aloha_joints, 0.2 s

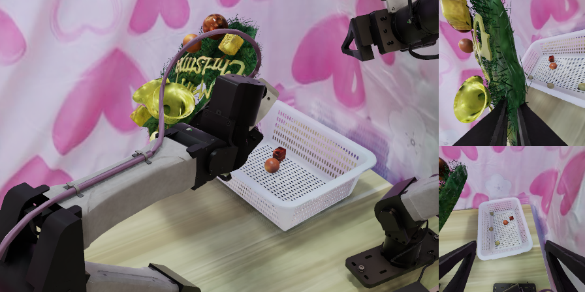R joints 23 45 89 -84 18 15, 154 -219 390, 80 0 -60, 0 -100 0, 90. L joints -65 44 38 -16 -38 26, 208 25 277, 86 -40 -30, -50 -61 -61, 9. Camera -502 380 752, 75 -36 -56, -44 -90 0
[-1.139, 0.774, 0.667, -0.283, -0.664, 0.446, 0.10, 0.401, 0.777, 1.558, -1.464, 0.313, 0.254, 1.00]

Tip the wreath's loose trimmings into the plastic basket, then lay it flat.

[-1.270, 0.813, 0.637, -0.607, -1.165, 0.372, 0.00, 0.401, 0.777, 1.558, -1.464, 0.313, 0.254, 1.00]
